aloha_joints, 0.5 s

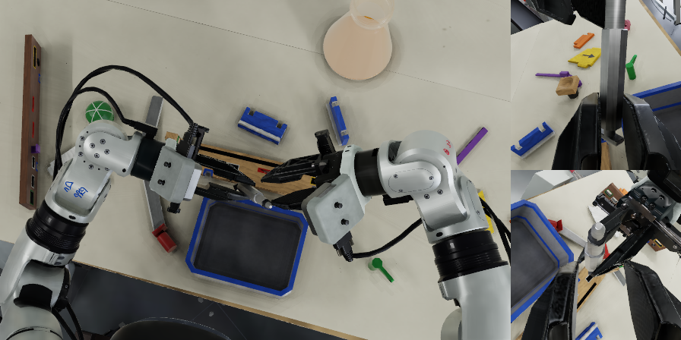R joints -81 -61 64 20 48 -36 78, 268 -30 204, -23 84 -49, 61 52 60, 27. L joints -40 34 -11 -4 -21 7 -73, 271 8 163, -6 -96 -26, -93 14 -34, 12. Camera 102 -44 918, 25 6 -97, 22 -98 0
[-0.694, 0.596, -0.192, -0.069, -0.366, 0.127, -1.270, 0.15, -1.411, -1.058, 1.120, 0.347, 0.846, -0.633, 1.366, 0.32]

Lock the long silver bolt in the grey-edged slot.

[-0.694, 0.596, -0.192, -0.069, -0.366, 0.127, -1.270, 0.00, -1.402, -1.028, 1.149, 0.291, 0.774, -0.600, 1.275, 0.32]
